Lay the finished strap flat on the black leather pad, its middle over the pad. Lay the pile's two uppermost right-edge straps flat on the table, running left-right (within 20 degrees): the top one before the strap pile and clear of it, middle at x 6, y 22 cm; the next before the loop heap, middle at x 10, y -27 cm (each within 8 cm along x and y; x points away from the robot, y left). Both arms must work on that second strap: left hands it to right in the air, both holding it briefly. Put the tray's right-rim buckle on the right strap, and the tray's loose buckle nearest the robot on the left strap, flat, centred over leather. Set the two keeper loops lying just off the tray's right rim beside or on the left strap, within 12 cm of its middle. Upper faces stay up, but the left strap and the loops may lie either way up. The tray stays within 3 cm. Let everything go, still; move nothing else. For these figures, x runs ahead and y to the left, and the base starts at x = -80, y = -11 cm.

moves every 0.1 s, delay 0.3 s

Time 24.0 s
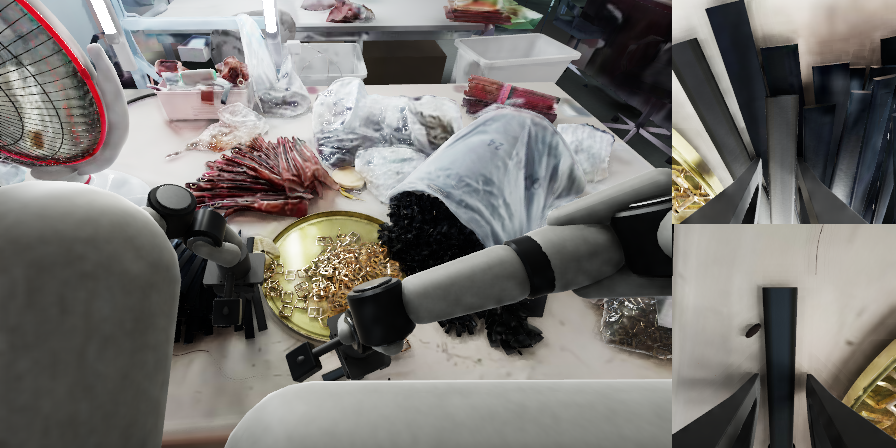C546 R512649308501600500463500593030e580557302 L457649342496600501400497495022e420565276

R499496498500499501479 L497506496499499501486
R500499499500499501479 L497506496499499501486
R500500499500500500488 L496506496499499501492
R501501500500500500493 L497505496499499501493
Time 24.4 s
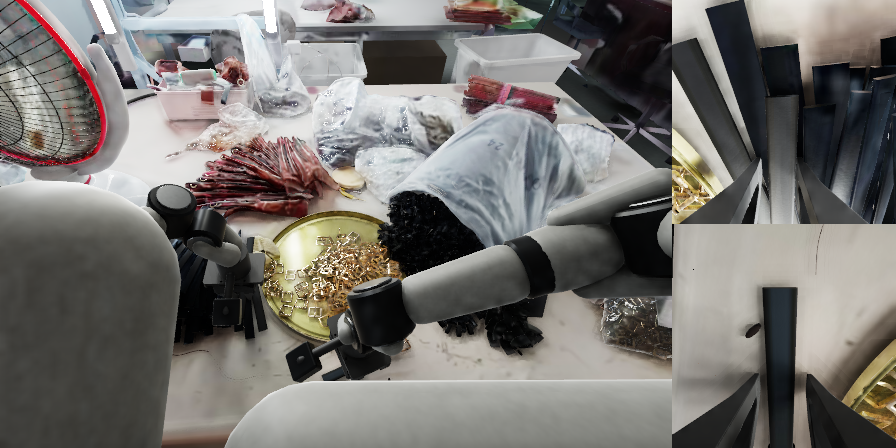C546 R512649308500600500463500593025e580557302 L457649342497600501400497495019e420565276

R500500499500500500493 L496506496498499501493
R500500499500500500493 L496506496499499501493
L497505496
R501501499 L496505496
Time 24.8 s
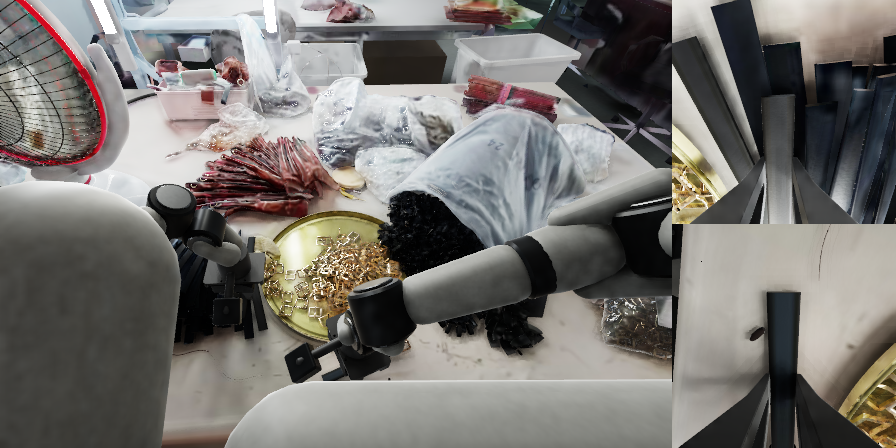C546 R511649307500600500462500593016e580557302 L457649342497600501400497495016e421565276

R501502500 L497504496
R500503500 L497504496
R500500500 L500500500500500500490
R500500500
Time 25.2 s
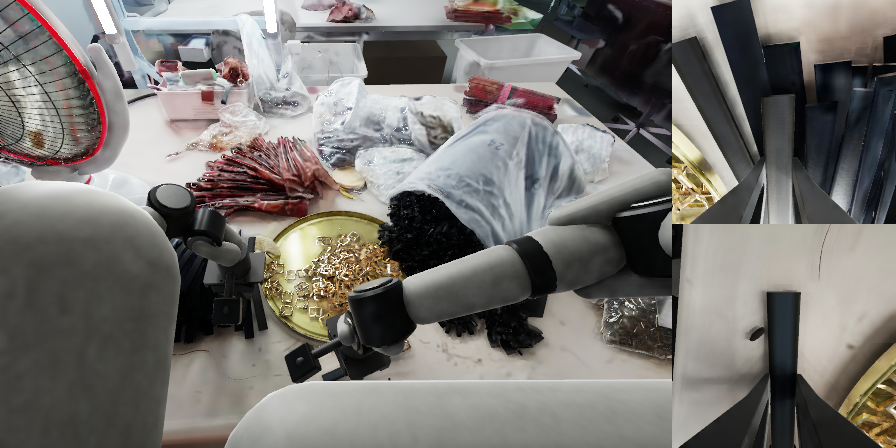C546 R511649307500600500462500593016e580557302 L457649342497600501400497495016e421565276

hold
L498501499
L498501499
L499501499
L498501499
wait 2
R500491500 L499488500
R500482500 L499476500
R500473500 L499465495500498500490
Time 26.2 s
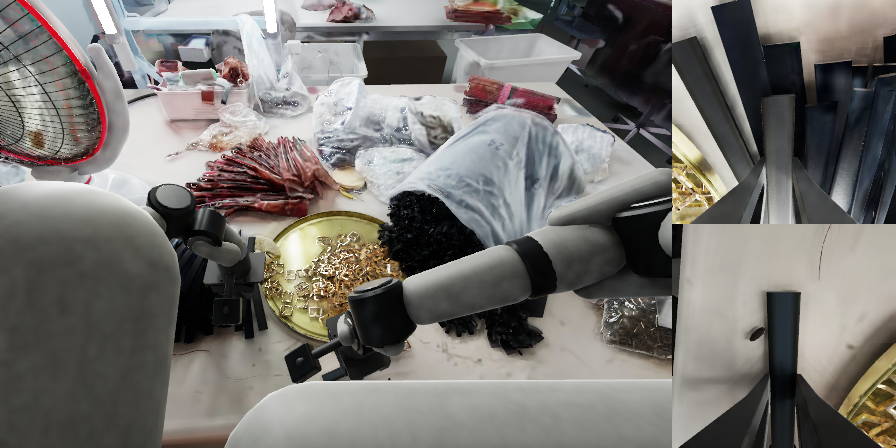C546 R511649307500600500462500592016e581557302 L457649342497600501400497495016e420565276

R503471502 L501459492501495500490
R509471504 L502472476500490500490
R516473504499499499490 L502484466500486500490
R516481504 L501495468498489500490
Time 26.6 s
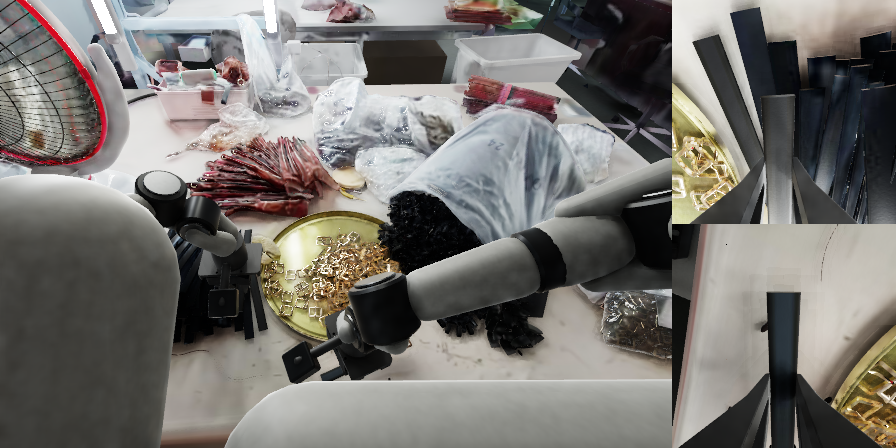C546 R511643306499600500461500592016e582553302 L458640341498600501400498492016e418558275

R522487505500499500490 L502497466498489499490
R531491503499497500490 L505494466500485498490
R531494505 L505495468498489498490
R531495507500499499490 L501497472498489500490
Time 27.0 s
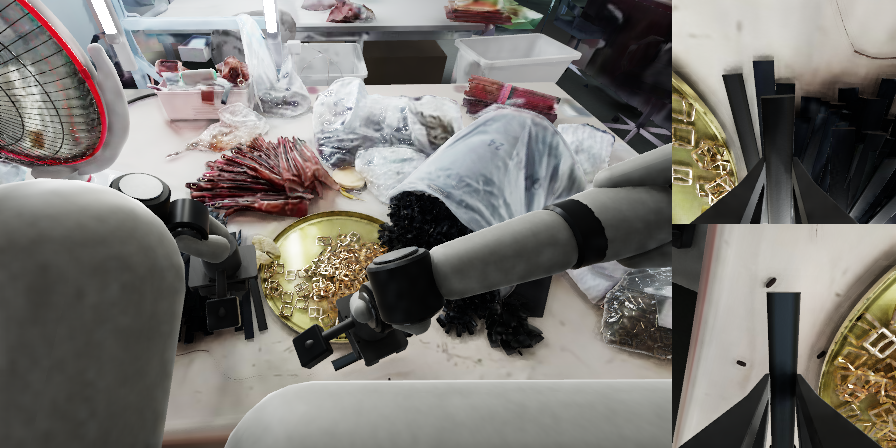C546 R516634308500600500460500592016e587544301 L458633332497600502403497476016e412546268

R531495505500497500490 L504496472500486499490
R531496504 L506496472499489498490
R531495506500498499490 L502498477498488499490
R531494505500496500490 L504499479499486498490
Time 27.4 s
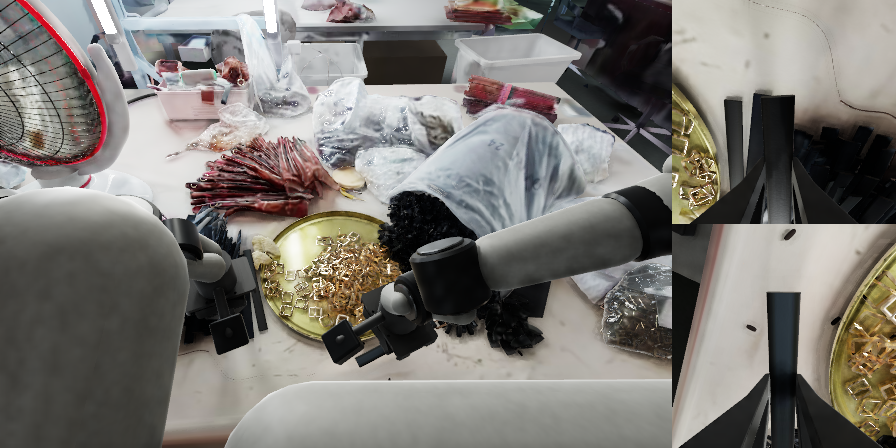C546 R526632309499600500456500590016e595536296 L459632321498600502409499459016e411536262

R532496504 L506500480499489498490
R531495506500498499490 L504501484499488499490
R533495505500496500490 L505502486499485499490
R533496507 L506502486498488498490
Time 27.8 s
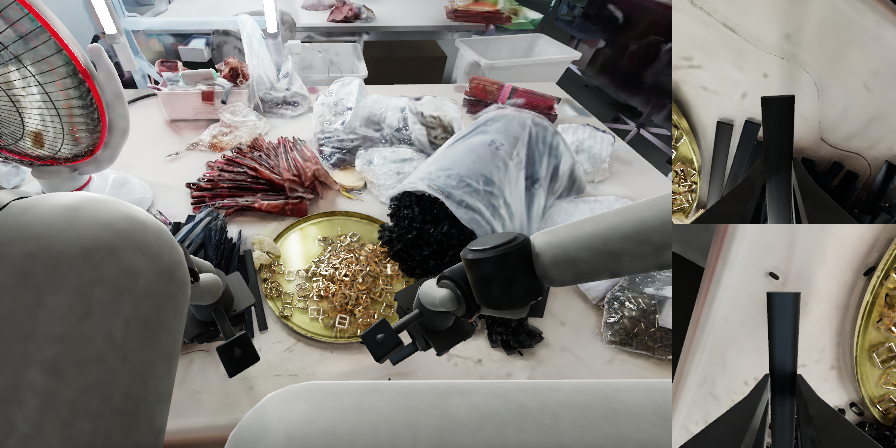C546 R539632310499600499453500588016e602528288 L459631313499600501418500443016e411528258

R533495508501499499490 L506501488499489498490
R532495506500497500490 L505500491501486499490
R532496505500499498490 L506500492500489498490
R533496506500499498490 L508499495501489498490
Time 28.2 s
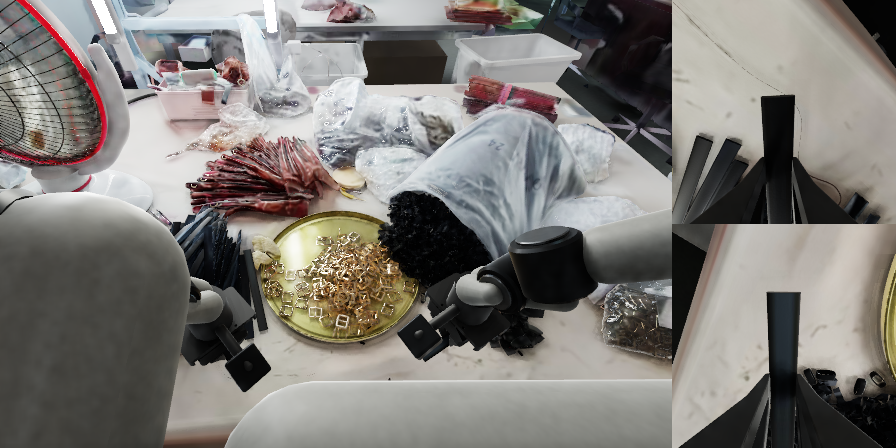C546 R550631311499600500449499586016e607522279 L460633307499600499429499430016e412526256

R533495505500496500490 L508500493501485498490
R531496505 L509501490499489497490
R534495507500499498490 L509501493500489498490
R532495505500497500490 L507501493501486499490
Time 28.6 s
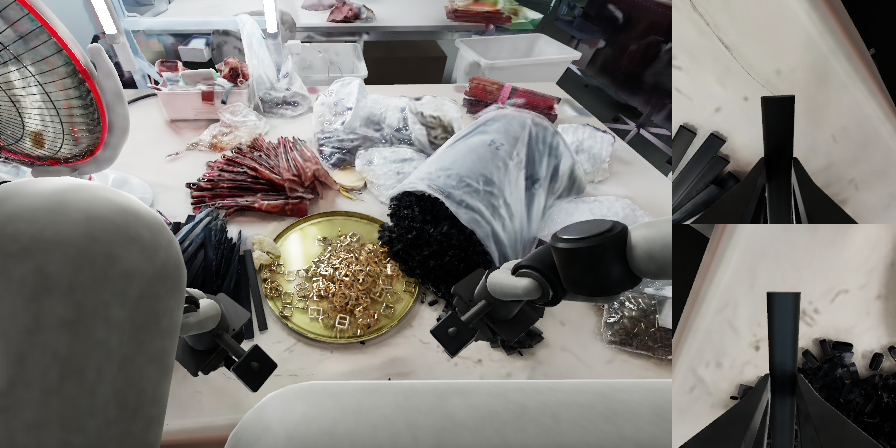C546 R561630313498600500445499583016e609517272 L459635304499600500443499418016e412525255

R530495504 L509501491500489497490
R533496505500499499490 L508501495500489498490
R532495506500496500490 L507504495500485498490
R529495507 L509504493499488497490e504501506
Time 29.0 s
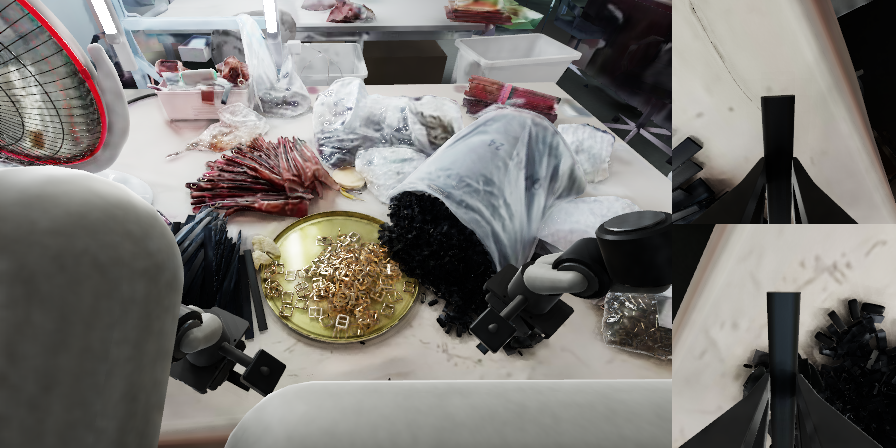C546 R573629314499600499442500582016e611515266 L460636300500600499459499409016e413526254

R531494508502498499490 L508506495500489498490e505502508
R531494509502496500490 L504504506502487500490
R527494510 L505502510503490500490
R529496512501496500490 L506507499500490499490
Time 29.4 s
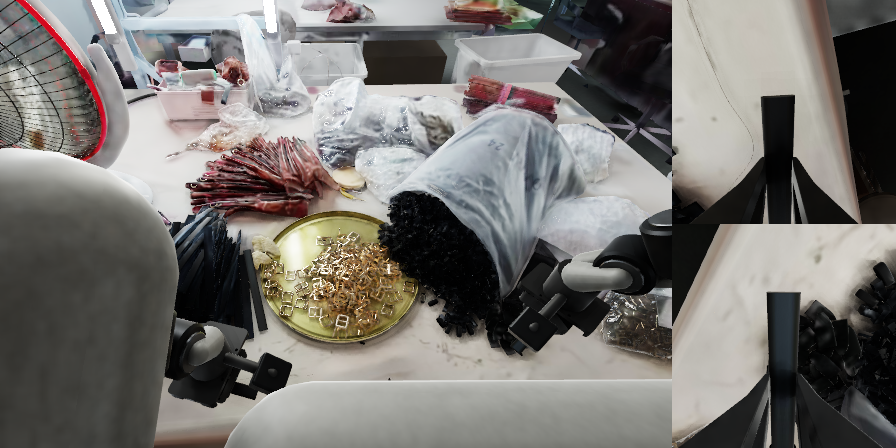C546 R586629314500600498439501579016e612513261 L461639295502600497476497403016e413528255

R530497512501492501490 L505510499500487499490
R527498512501494499490 L505508499500490498490
R520503511500492500490 L505511498500494498490e503507511
R516505517500487501490 L503515500500494499490e504509514
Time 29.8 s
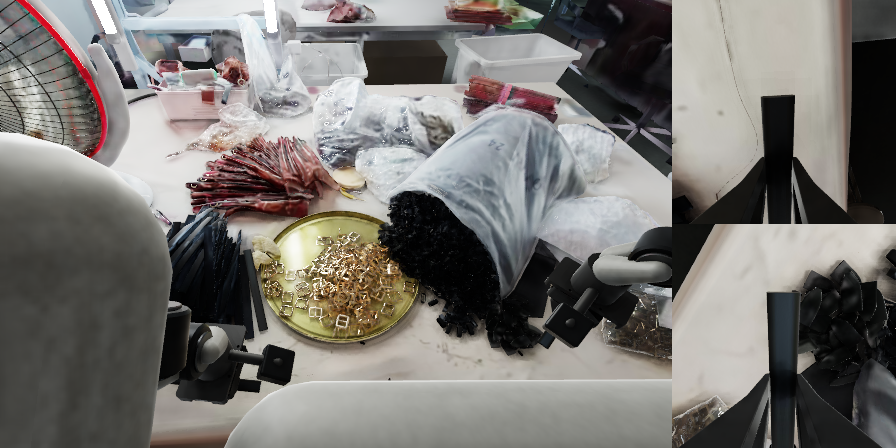C546 R597628318499600500434500575016e613513260 L461641298501600500492500400016e414530258

R515507522501485500490 L505512502500497499490
R507508519500485500490 L507508504
R500511517499487501490 L505505501
R500511516500490501490 L504504499
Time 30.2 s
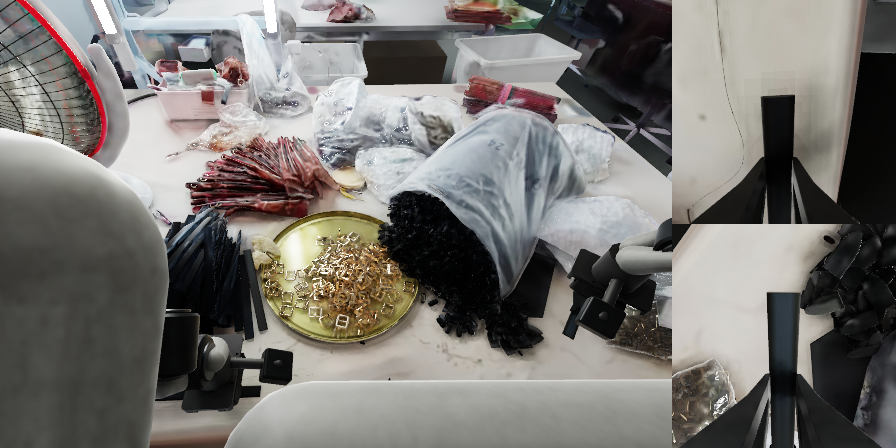C546 R607629323500600500424500565016e612515265 L461647297501600500502500400016e414534262

R500510513500493501490 L505501500
R499506507500496501490 L504500501
R498504506 L504500501
R498505505 L504500500e503497506
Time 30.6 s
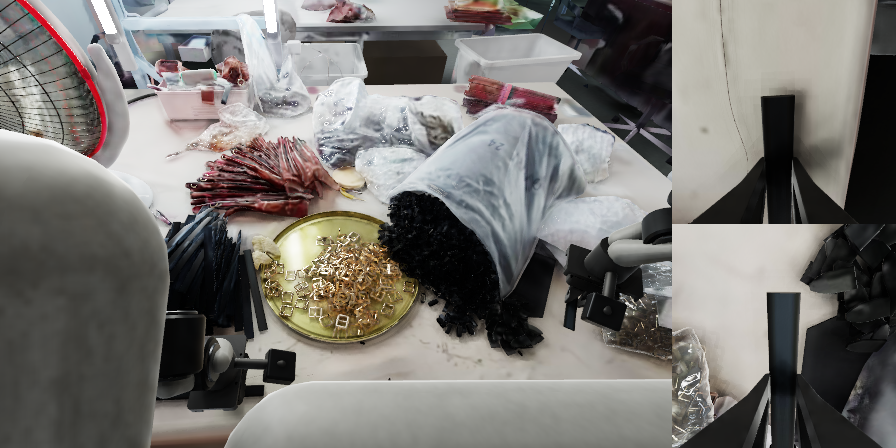C546 R609634329500600500414500551016e611520273 L461649297502600500502500400016e414536263

R498506506 L504500500e503497506
R498506506 L504500500
R498505507 L504500500
R499505506500499500490 L504501500
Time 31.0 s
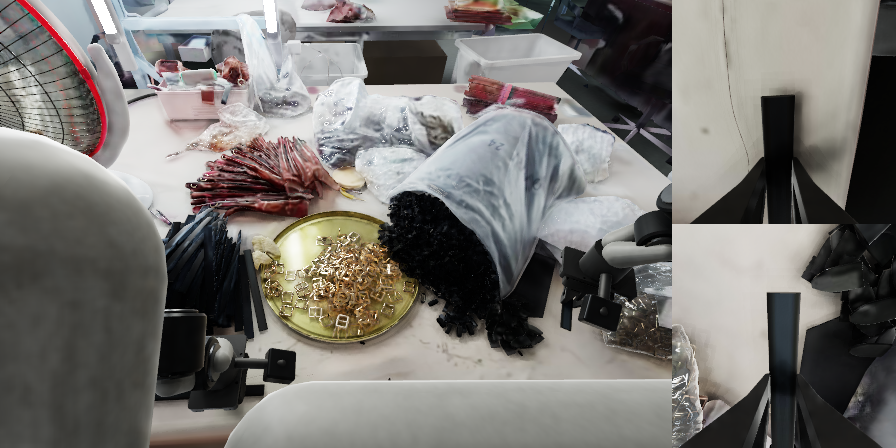C546 R609637330500600500413500549016e610522276 L461649298502600500503500400016e415536264

R498502505 L504501500
R498500504 L504500500
R498498504 L504500500
R499498504 L504500500
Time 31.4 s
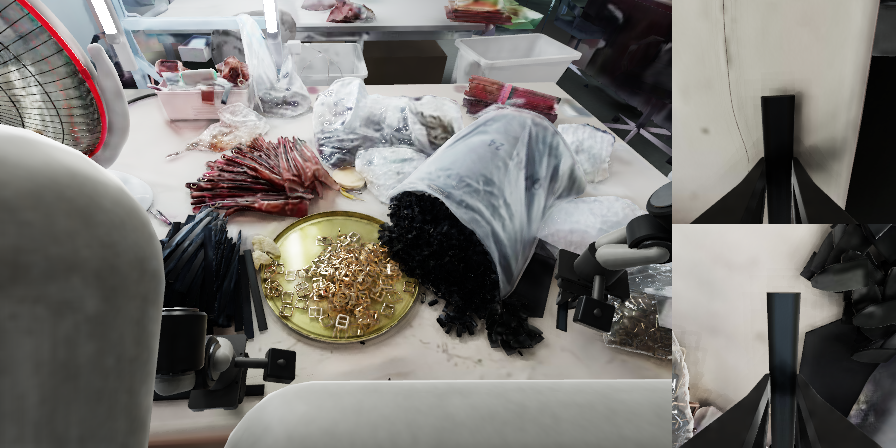C546 R609639331500600499412500548016e610524278 L461649298502600500503500400016e415536265

R499498504e503501497 L504500500
R498498502e503501497 L504500500
L504500500
R502500497 L503500500
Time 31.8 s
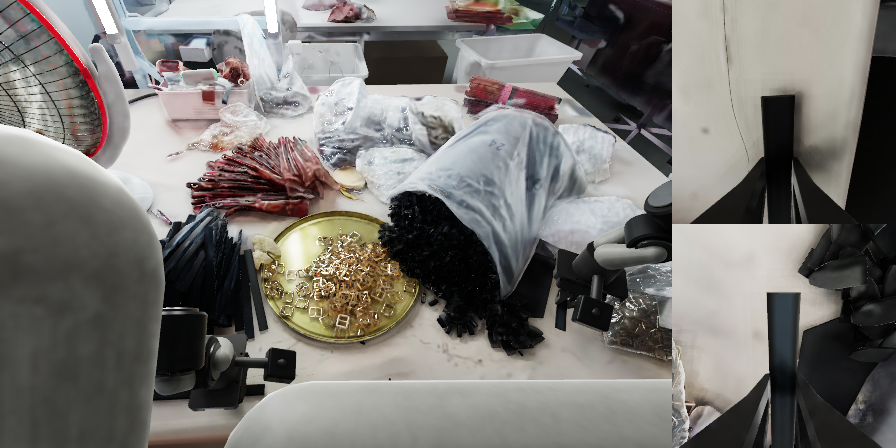C546 R609639332500600500412500548016e610525278 L461649298502600500503500400016e415536265

L503500499
R500499502 L503500500
R500498502 L503500500
L503500500
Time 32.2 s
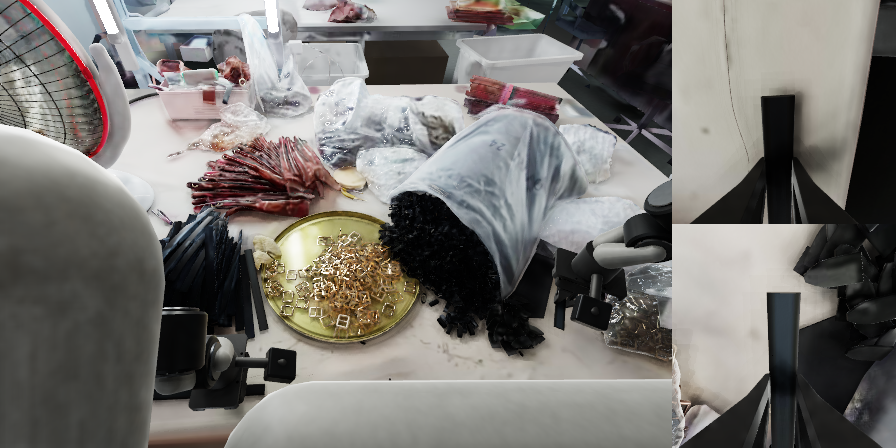C546 R609639332500600500412500548016e610525278 L461649298502600500503500400016e415536265

L503500500
L503500499
L503500499
L503500500
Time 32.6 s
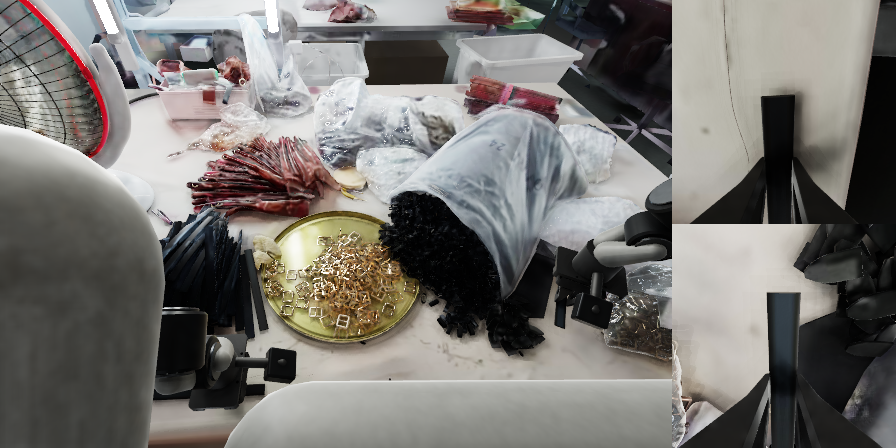C546 R609639333500600500412500548016e610525278 L461649298502600500503500400016e415536265

L503500500
L503500500
R496506509 L503500500500500499514
R492511518501500500490 L503500500500500500508
R490515519 L503500500500500500506
R491516514 L503501501
R497513507 L504489501501501499500
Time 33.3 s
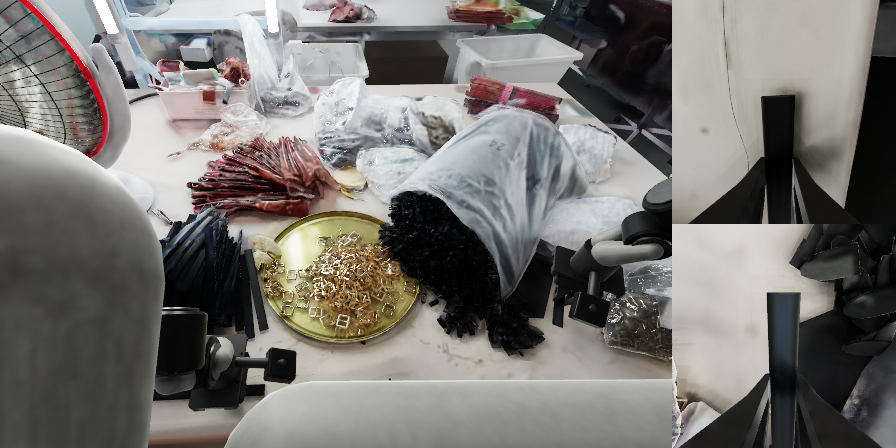C546 R609640335500600500412500548016e610527279 L461649297502600500503500400019e415536265

R500510503 L504477502
R501507502 L504477508500508499500
R501506503 L502487511500515500500
R500504504 L503493513500518501500
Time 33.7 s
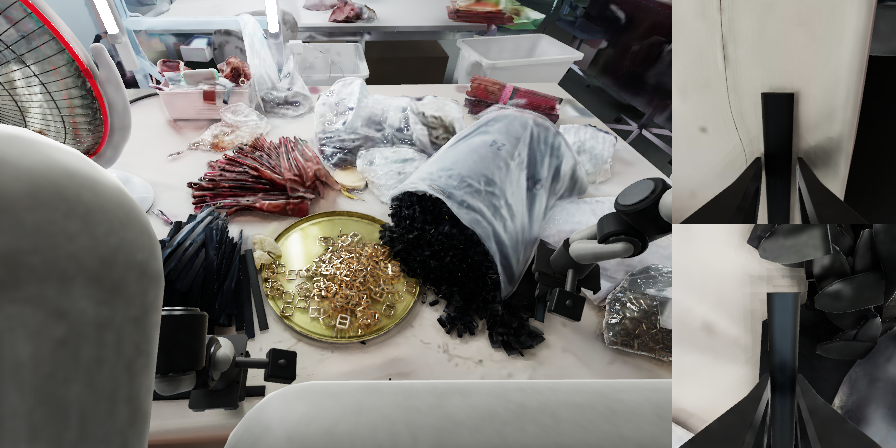C546 R605645339499600499412500547016e607532284 L462648298502600500502500400022e415535265

R500503505 L506494513499519500500e506490510
R500502504 L508494515499520500500e507491511
R500502504 L507493519500520500500
R500501503 L507494518500519500500
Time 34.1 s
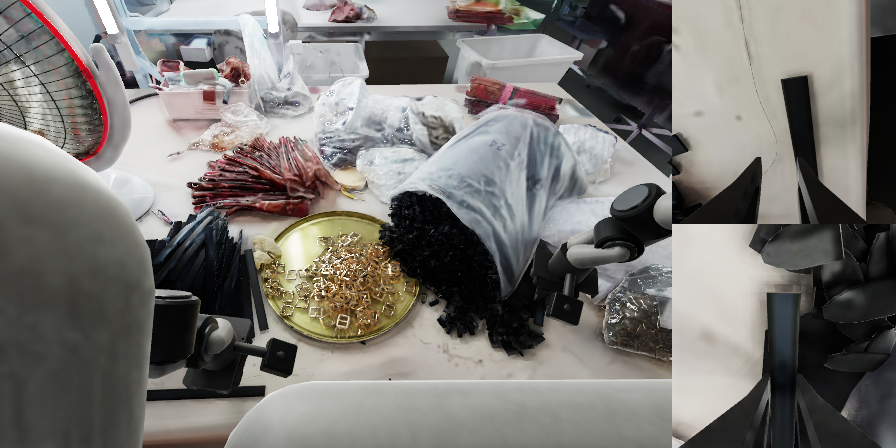C546 R606648338500600499412500547016e607533284 L462643302501600500482500402022e416529264

R500501503 L506495516500519500500
R501501503501501500514 L507494518500520500500
R501501503501501500513 L507493518500519500500
R500501502501500500511 L507493518500519500500
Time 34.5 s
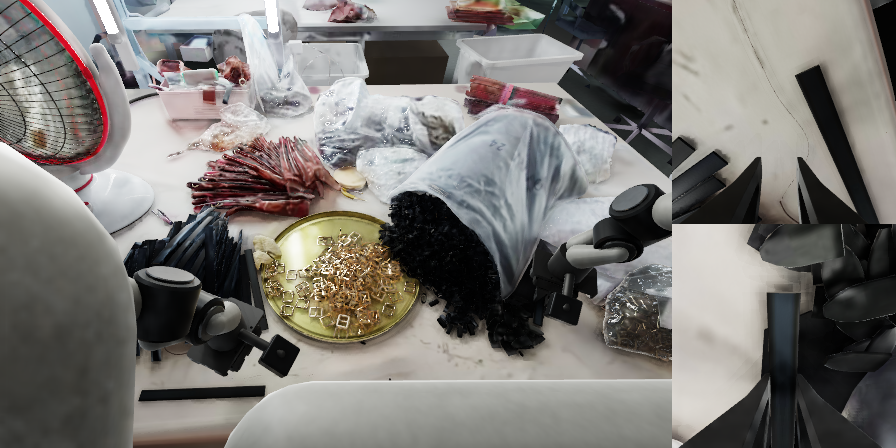C546 R606648338500600499412500547016e607533284 L463641308500600499456499410022e418527267

R499499502 L506494517500520500500
R500494501 L506494517500520500500
R501489500 L507494517500519500500
R501485500 L507494517500519500500
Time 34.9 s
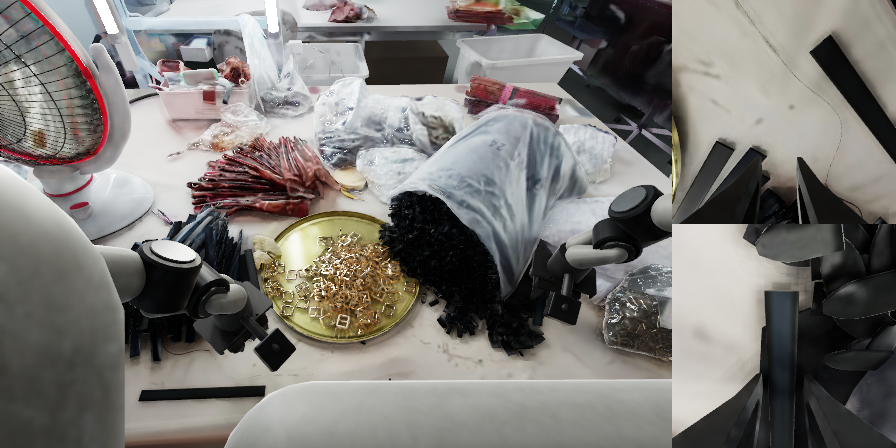C546 R606648339500600500412500548027e607534285 L465640315499600499433498426022e419526270

R504483500 L507494517500519500500
R504484497 L507495517500519500500
R503485496 L508496516500518500500
R502490497 L507497510500512500500
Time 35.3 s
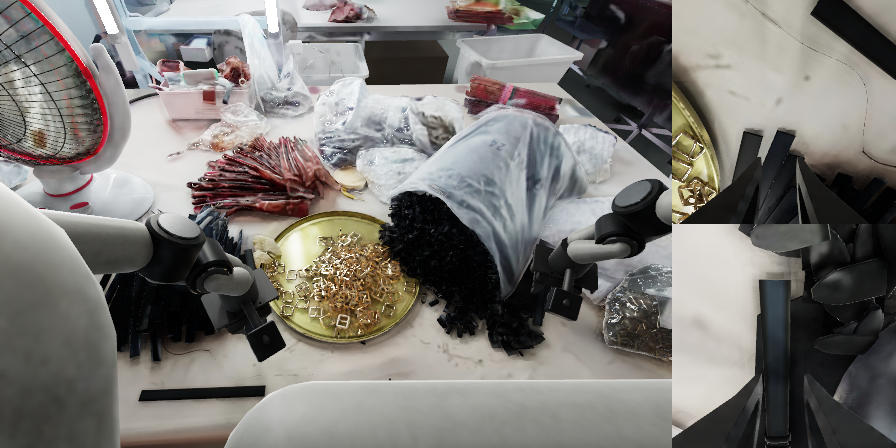C546 R606645340499600502412499548027e607532284 L466638321498600499415498447022e421526275

R502493497 L506502504500505499500
R501494496 L505506502500502499500
R501494496 L505507502500502499500
R501494498 L507507500500503499500
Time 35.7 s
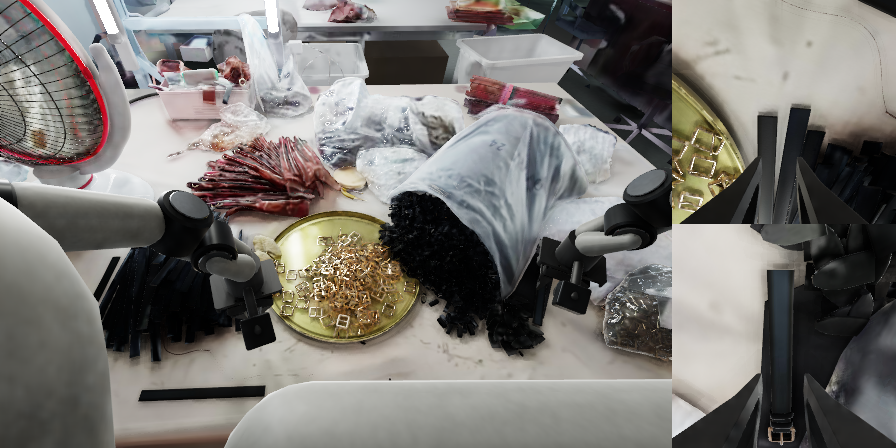C546 R606641340500600502412499548027e608529282 L467638326496600499407496464022e423527279

R501495497 L507506501
R501495497 L506506501500502498500
R502495496 L506505500
R502497496 L505502500
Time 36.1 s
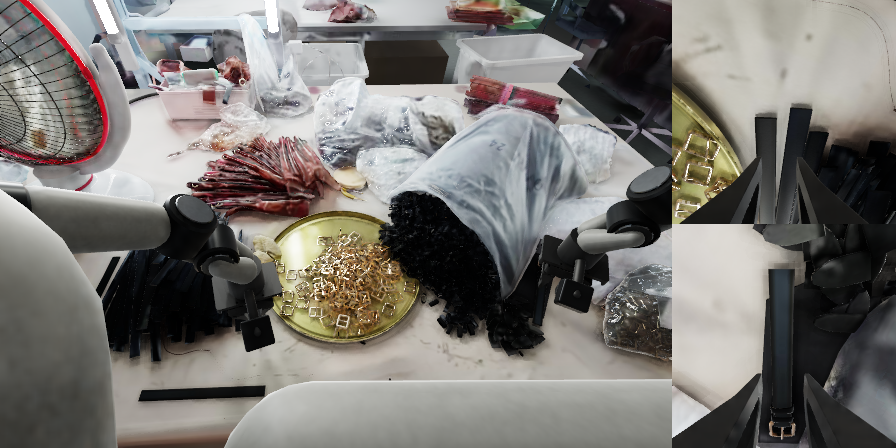C546 R606639340500600502412499548027e608528282 L466640327495600500406495467022e424529280

R501498496 L506500500
R501498497 L505499500
R501498497 L506499500
R501498497 L506499500
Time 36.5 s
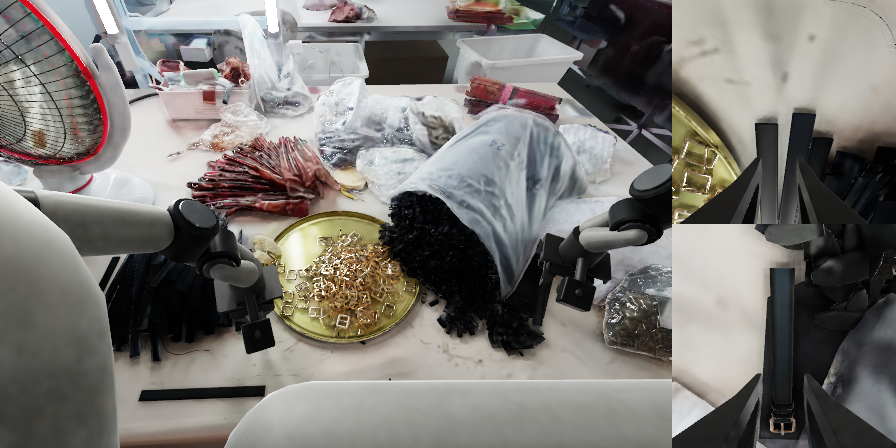C546 R607638340500600502412499548027e608527281 L466642327496600500405496468022e424530281

R501499498 L506499500
L505499500
L503499500
hold
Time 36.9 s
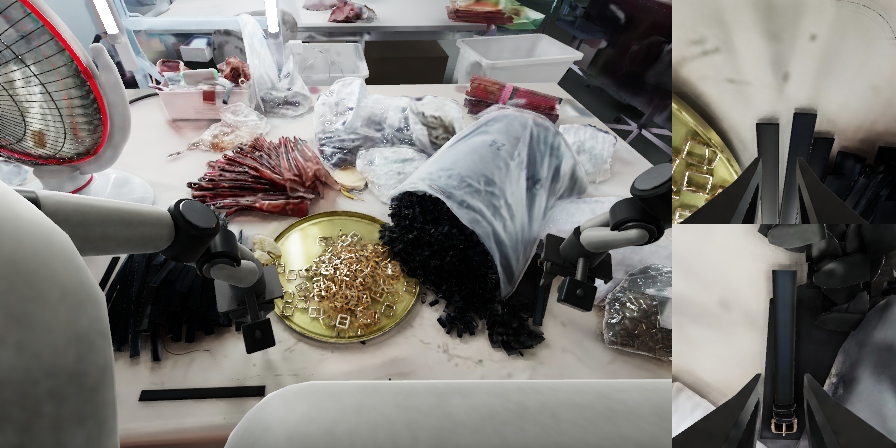C546 R607638340500600501412499548027e608527281 L467642327496600500405496468022e424530281

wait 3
L503504499500501499500
L505510498500502498500
L504513497500502498500
L501512498
L499511499
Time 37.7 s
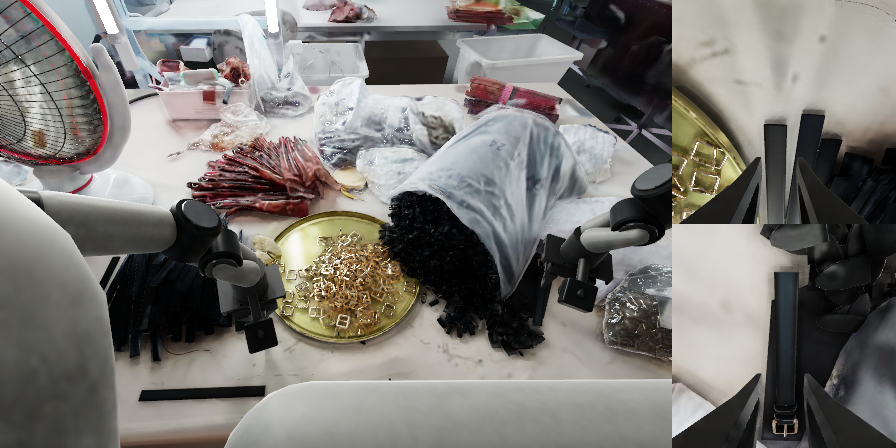C546 R607638339500600501412499548027e608527281 L469643327498600500405498469022e425531282

L498511500
L497509501
L497508501
L498508502
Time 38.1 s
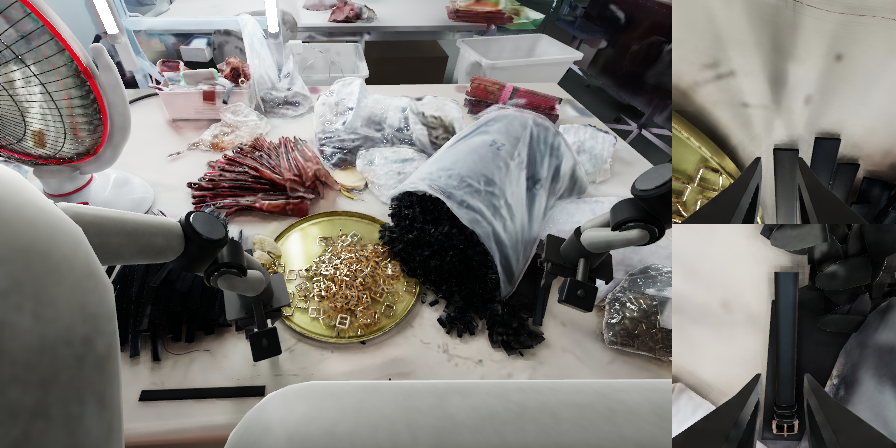C546 R607638339500600501412499548027e608527281 L470648326500600500404500471022e425534283

L497508502
L497506502
L497503501
L496501501
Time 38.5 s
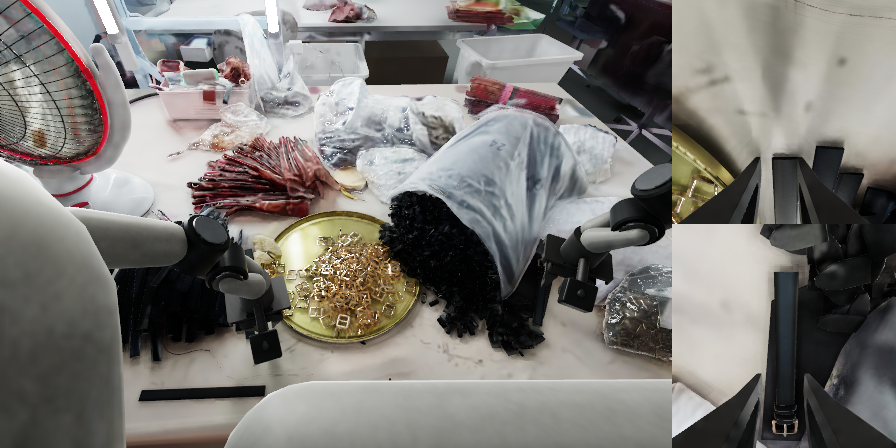C546 R607638339500600501412499548027e608527281 L470649326500600499404500471023e425535284

L496499501
L497497501
L496498502501499500484
L496500500500499500484
L496501500500499501493
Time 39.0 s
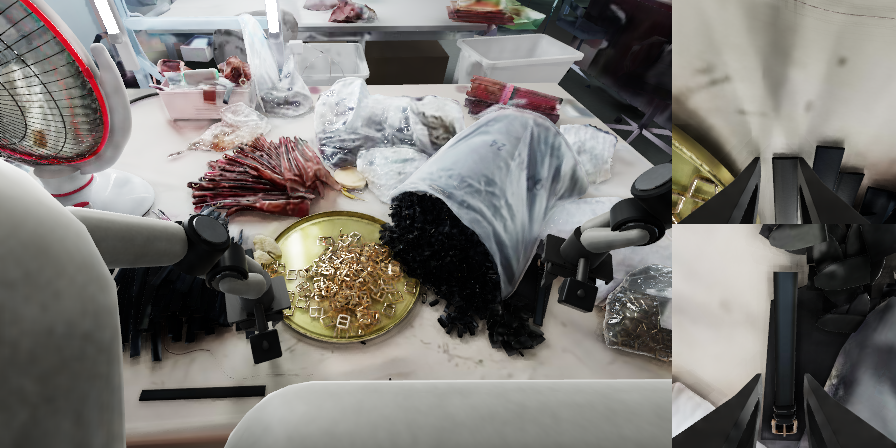C546 R607638339500600501412499548027e608527281 L470649326500600499404500471023e426535284

L496500501
L496500500
L496500500
L495500500
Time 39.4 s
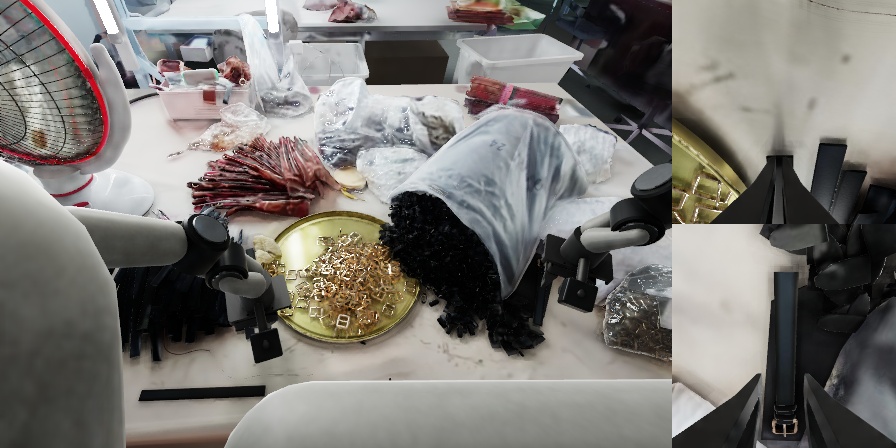C546 R607638339500600501412499548027e608527281 L471649326501600500404501471004e425535284

L497502500
L498503500
L498504500
L500500500
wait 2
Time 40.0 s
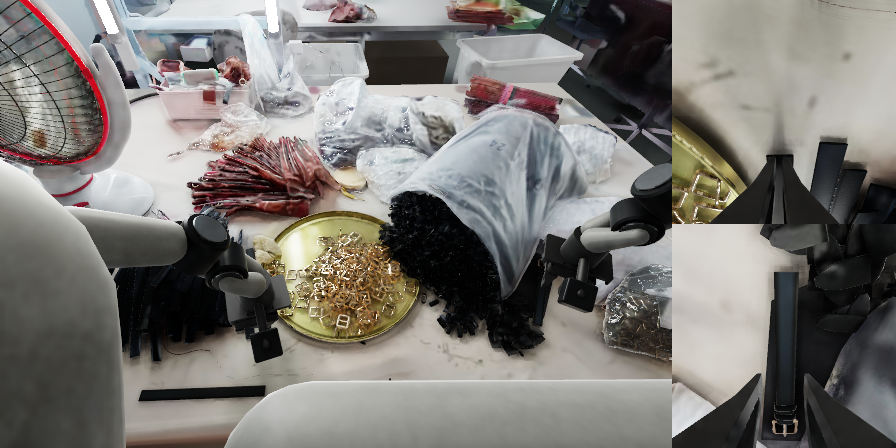C546 R607638339500600501412499548027e608527281 L470649327500600500405501470004e425535284

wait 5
L499492503500499499523
L498485505501497499523
L497488504501498499514
L497493503
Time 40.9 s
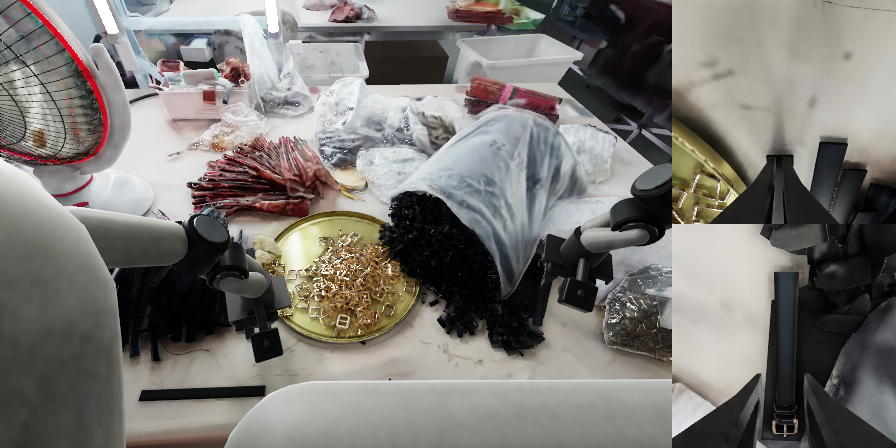C546 R607638339500600501412499548027e608527281 L471649327500600500405500470009e425535284

L499498501
hold
hold
L498498500
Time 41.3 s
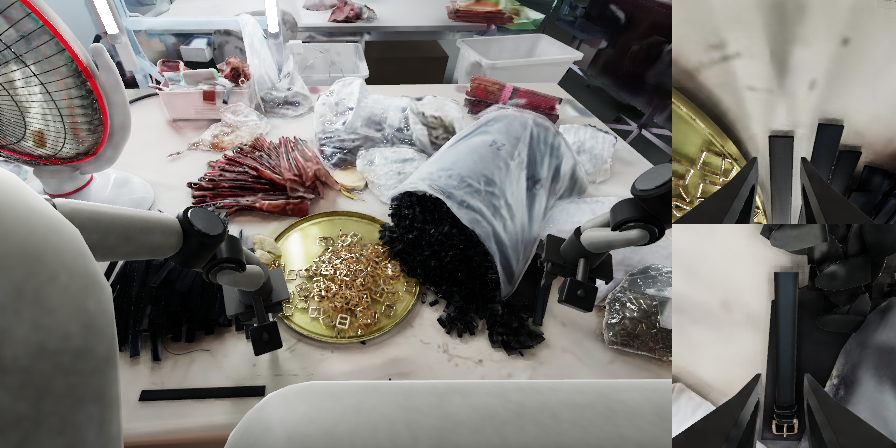C546 R607638339500600501412499548027e608527281 L470646328501600501405501468027e425533283

hold
hold
hold
hold
hold
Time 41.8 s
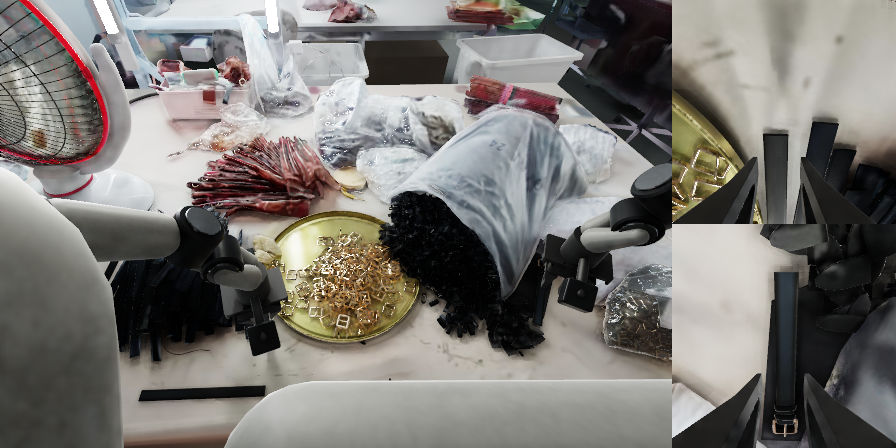C546 R607638339500600501412499548027e608527281 L469646328500600501405501468027e425533283

hold
L501503500499500501500
L501508500
L502510501499501501500
L501511500
L501509501
L501509501
L500509501
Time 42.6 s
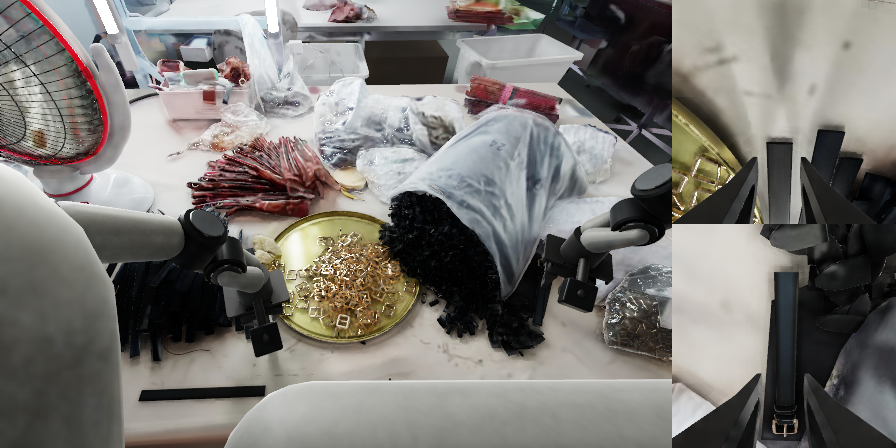C546 R607638339500600501412499548027e608527281 L470648328500600500405500468027e425534283

L500507501
L500506501
L500504501
L500502501
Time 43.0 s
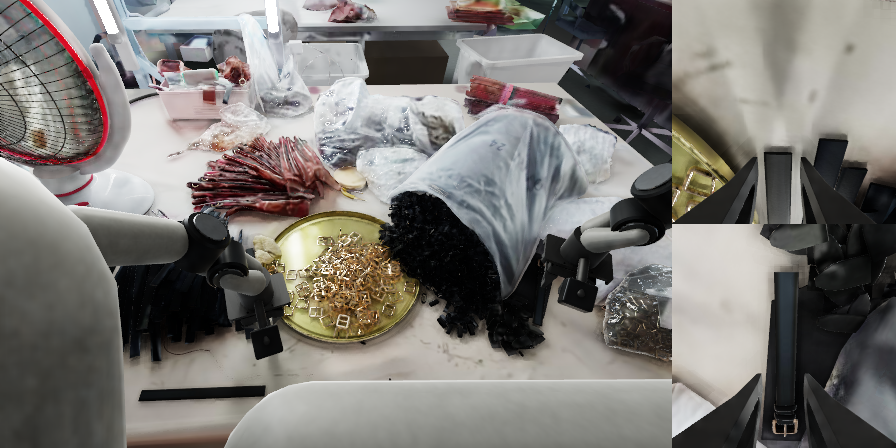C546 R607638339500600501412499548027e608527281 L470649328500600499405500468027e426536284

L500501501501500500481
L500500501501500500481
L499500500501501501490
L499500501501501501492
L500500501500500500492
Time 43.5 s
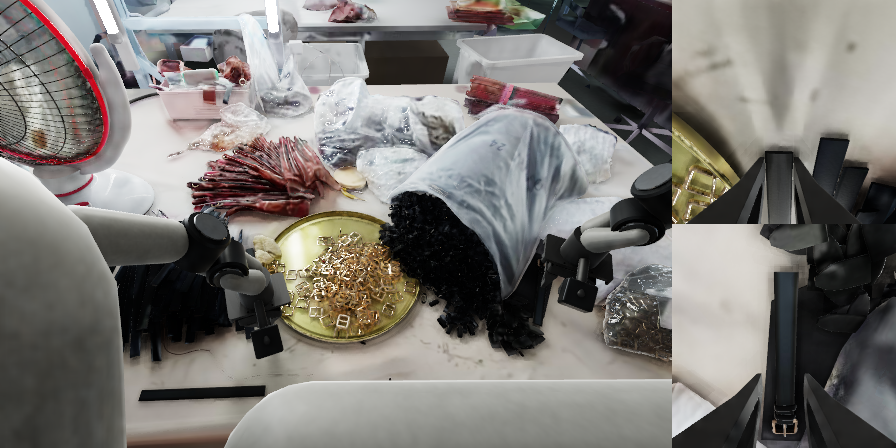C546 R607638339500600501412499548027e608527281 L470649328500600499405500468017e426536284

L500501500500500500493
hold
L499502500
L499504500
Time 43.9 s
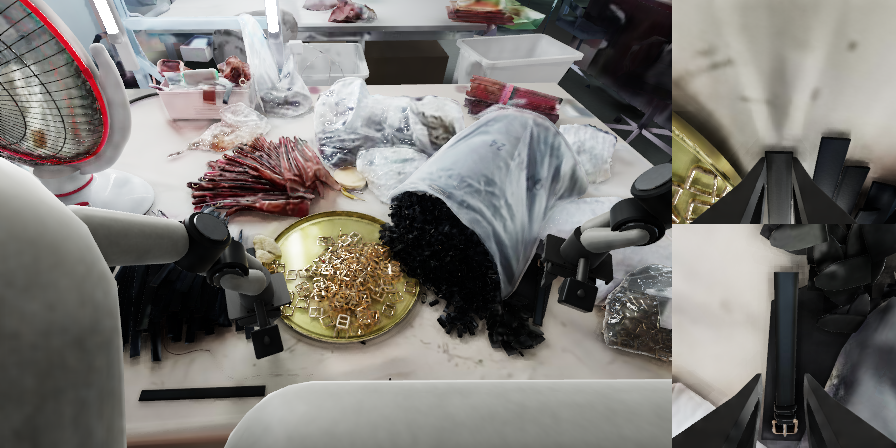C546 R607638339500600501412499548027e608527281 L470649328500600500405500469016e426536284

L500505500
L500500500
hold
hold
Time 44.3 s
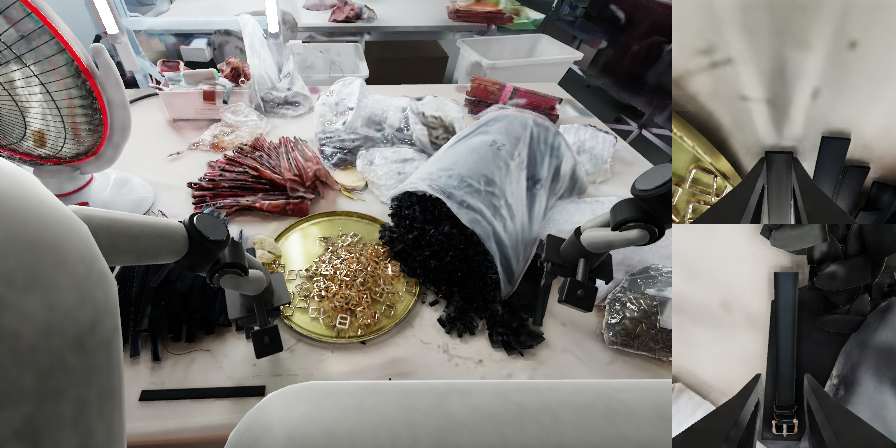C546 R607638339500600501412499548027e608526281 L470650328500600500405500469016e426536284

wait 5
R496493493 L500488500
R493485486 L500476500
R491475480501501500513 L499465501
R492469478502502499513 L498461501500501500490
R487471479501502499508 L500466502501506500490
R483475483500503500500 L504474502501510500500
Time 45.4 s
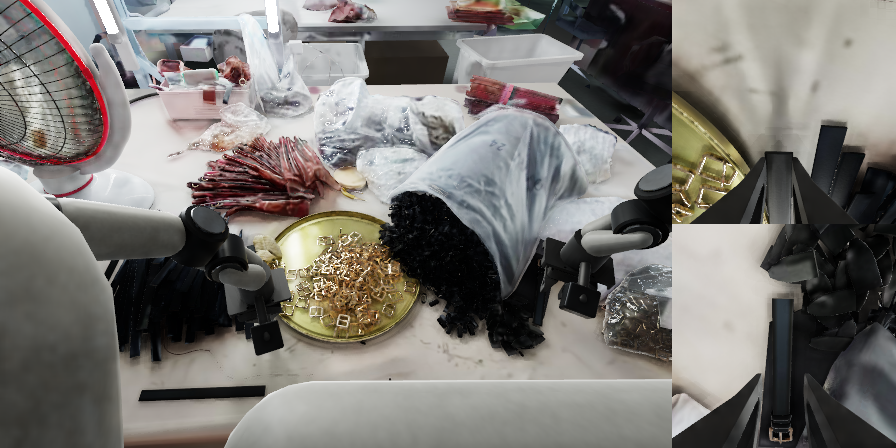C546 R603635334499600499412499547029e609523277 L471645328501600500405500469016e425533283

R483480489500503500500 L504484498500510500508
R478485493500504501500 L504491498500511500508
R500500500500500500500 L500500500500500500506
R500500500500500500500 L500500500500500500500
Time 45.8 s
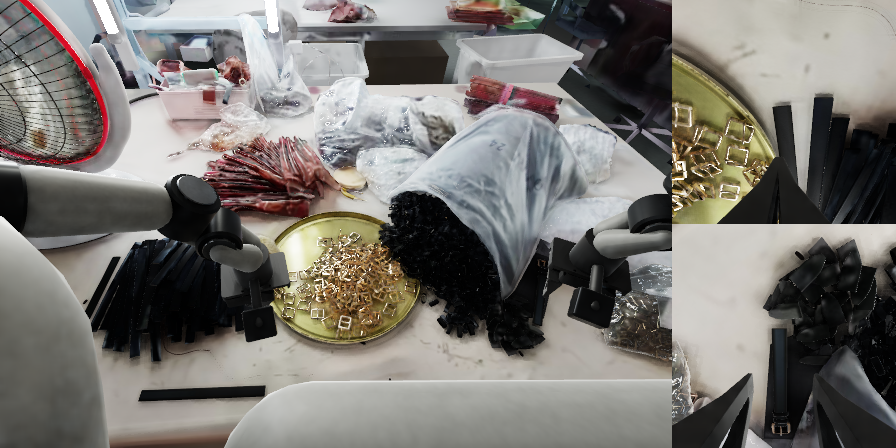C546 R596625325499600498413500549039e611515267 L472634327501600499402501478001e425526280

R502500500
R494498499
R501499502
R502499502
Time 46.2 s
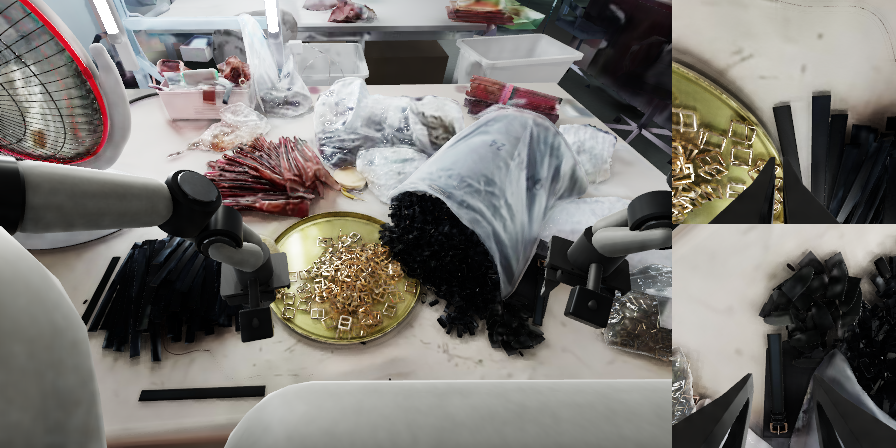C546 R594623324498600498414500550039e611513265 L472633327500600500401500483005e425525280

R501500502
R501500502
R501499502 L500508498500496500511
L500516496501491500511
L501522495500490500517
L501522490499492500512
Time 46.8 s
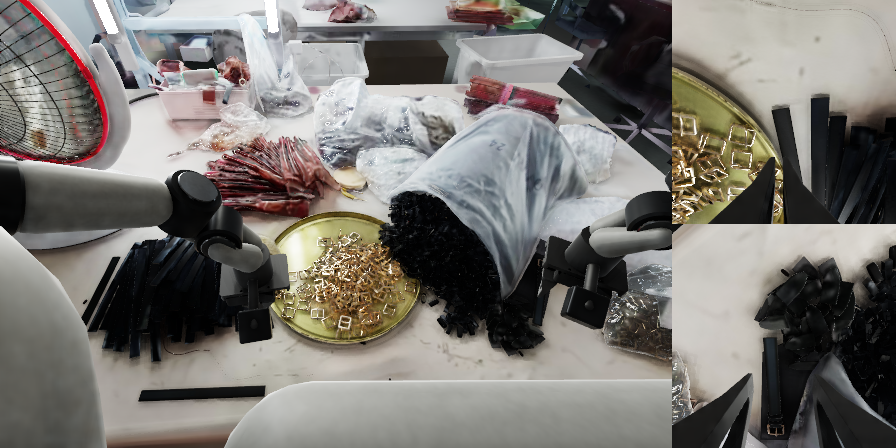C546 R593623324498600498414499551039e611513265 L472633327500600499401500483007e425526280

L501518493500493500507
L500514495500495500500
L501511497
L502510498
